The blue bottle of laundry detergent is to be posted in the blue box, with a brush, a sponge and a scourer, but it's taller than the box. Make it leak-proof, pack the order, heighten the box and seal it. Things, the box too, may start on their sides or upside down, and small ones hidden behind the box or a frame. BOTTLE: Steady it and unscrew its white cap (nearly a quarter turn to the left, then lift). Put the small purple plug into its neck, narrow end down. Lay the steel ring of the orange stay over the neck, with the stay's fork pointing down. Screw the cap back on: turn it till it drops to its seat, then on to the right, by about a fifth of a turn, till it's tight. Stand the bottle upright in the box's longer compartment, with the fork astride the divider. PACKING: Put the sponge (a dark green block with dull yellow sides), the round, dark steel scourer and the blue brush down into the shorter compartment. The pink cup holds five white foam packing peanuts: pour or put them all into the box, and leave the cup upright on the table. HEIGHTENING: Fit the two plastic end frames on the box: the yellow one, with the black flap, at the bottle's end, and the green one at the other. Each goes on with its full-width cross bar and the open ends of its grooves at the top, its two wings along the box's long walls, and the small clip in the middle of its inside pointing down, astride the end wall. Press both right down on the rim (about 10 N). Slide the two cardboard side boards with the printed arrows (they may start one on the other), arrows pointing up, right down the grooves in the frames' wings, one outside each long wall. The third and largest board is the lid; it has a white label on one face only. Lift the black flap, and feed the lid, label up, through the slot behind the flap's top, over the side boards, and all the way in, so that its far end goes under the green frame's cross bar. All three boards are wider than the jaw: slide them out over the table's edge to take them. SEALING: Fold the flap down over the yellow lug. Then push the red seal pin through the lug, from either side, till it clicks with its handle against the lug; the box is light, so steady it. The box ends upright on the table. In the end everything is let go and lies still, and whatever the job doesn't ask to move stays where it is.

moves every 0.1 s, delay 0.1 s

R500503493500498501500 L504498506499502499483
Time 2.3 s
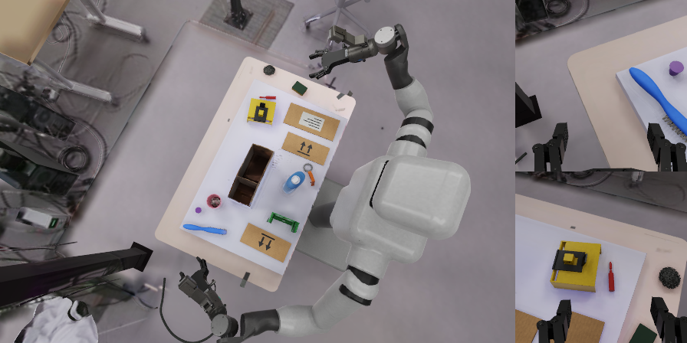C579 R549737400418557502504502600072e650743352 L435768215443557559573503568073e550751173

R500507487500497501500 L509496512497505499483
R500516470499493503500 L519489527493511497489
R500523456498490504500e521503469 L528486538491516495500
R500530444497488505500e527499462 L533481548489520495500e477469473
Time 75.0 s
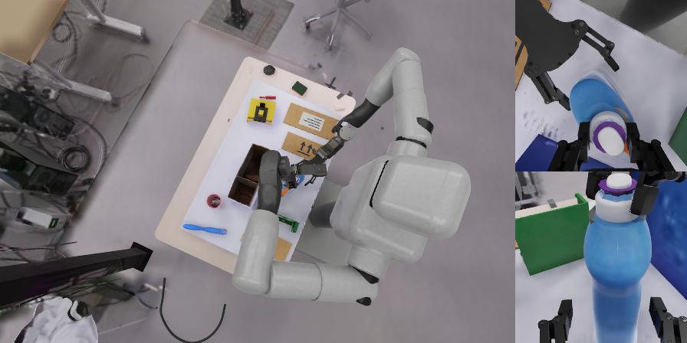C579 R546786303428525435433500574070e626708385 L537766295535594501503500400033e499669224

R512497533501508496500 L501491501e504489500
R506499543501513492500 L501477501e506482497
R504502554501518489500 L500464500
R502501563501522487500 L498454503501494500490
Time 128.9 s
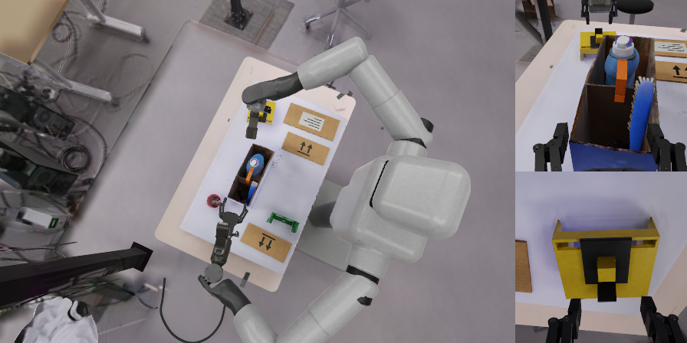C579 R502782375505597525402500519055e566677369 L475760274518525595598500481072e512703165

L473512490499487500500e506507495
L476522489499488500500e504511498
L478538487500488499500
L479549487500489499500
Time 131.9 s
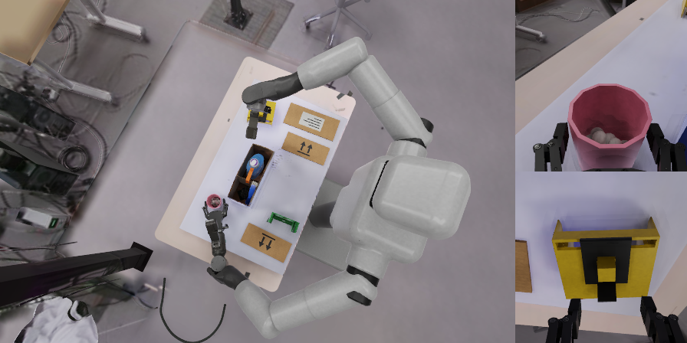C579 R502782375505597525402500519055e566677369 L452799278486526596599499515072e509725184

hold
L500500500500500500460
L500500500500500500460
L500500500500500500460
L500500500500500500460
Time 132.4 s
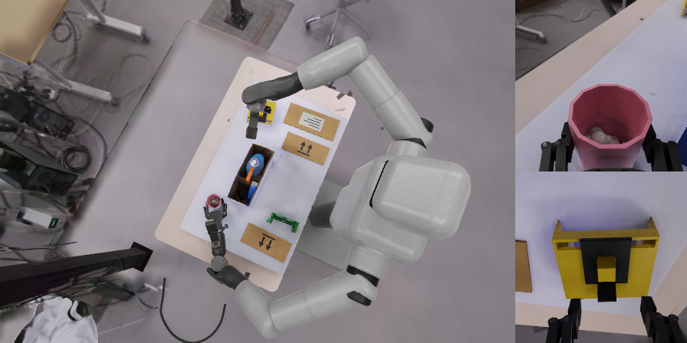C579 R502782375505597525402500519055e566677369 L452799278486526596599500515059e509725183

L500500500500500500460
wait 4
L500493500
L500486500
L499470500500501502490
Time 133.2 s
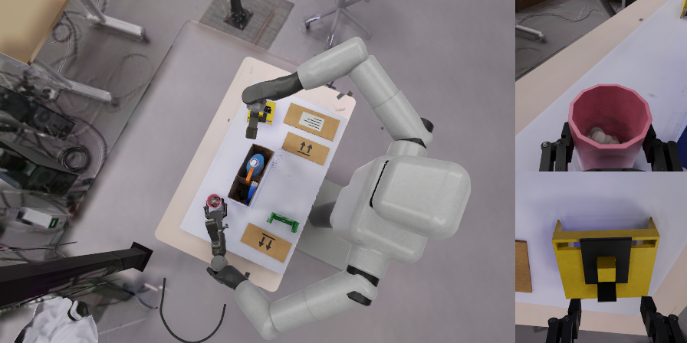C579 R502782375505597525402500519055e566677369 L452796279486526596599499515059e508723181

L500459500
L497445501499509509490
L496438503497516516490
L491435504497517519490
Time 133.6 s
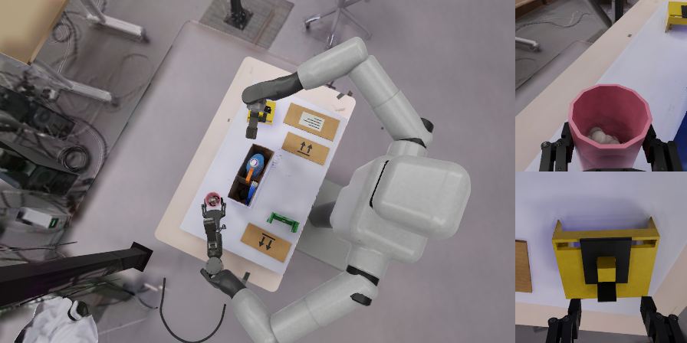C579 R502782375505597525402500519055e566677369 L453778279495528596599511501059e508714176

L492435505497518519490e496483498
L493447505497517517490e495490504
L492457505499514515490
L499474508499514515490
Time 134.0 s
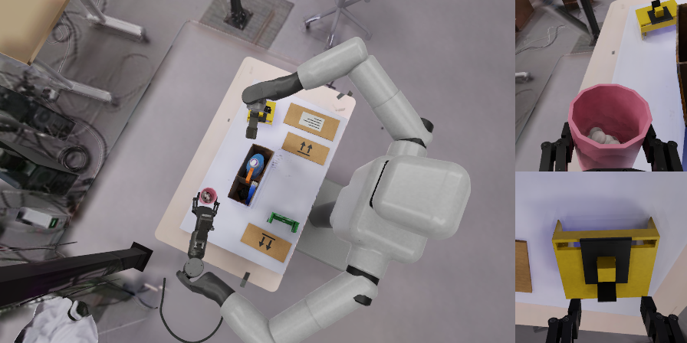C579 R502782375505597525402500519055e566677369 L451757280512533593591534476059e505708177

L502482510500513515490
L505495511500513514490
L507504512500514514490
L514512516500517516490
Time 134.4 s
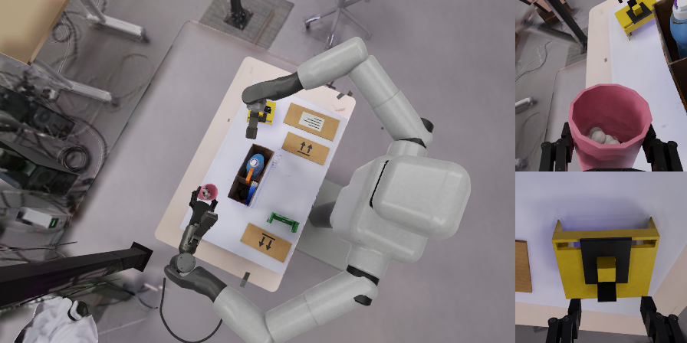C579 R502782375505597525402500519055e566677369 L454755284523538590575552459059e502706183

L519516518500520519490
L524512517499520519490
L525506516498520519490
L523500512498517515490
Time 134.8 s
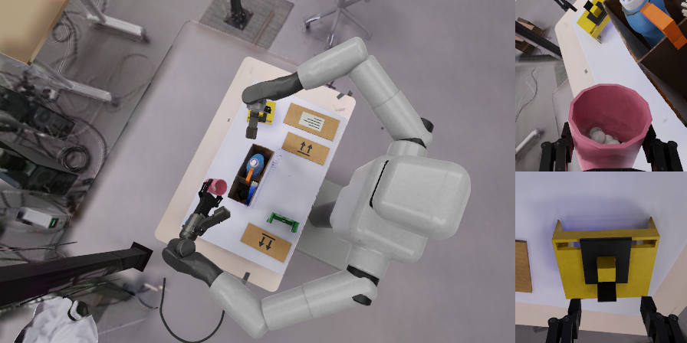C579 R502782375505597525402500519055e566677369 L462760290536548580543567440059e499707191

L520497511499513512490
L513498506499509508490e500503501
L509497504500506504490e501505501
L504498503
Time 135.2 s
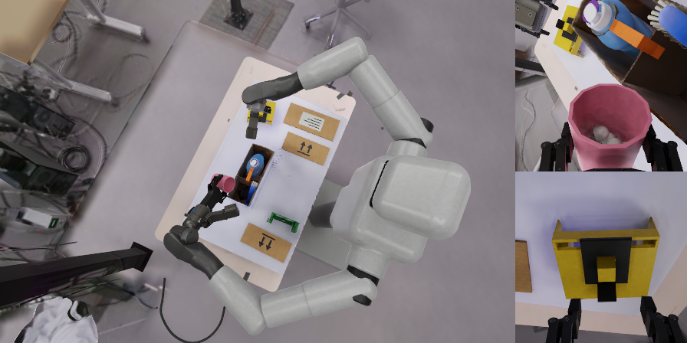C579 R502782375505597525402500519055e566677369 L468760293540555573525570434059e498706193

L503500501
hold
hold
hold
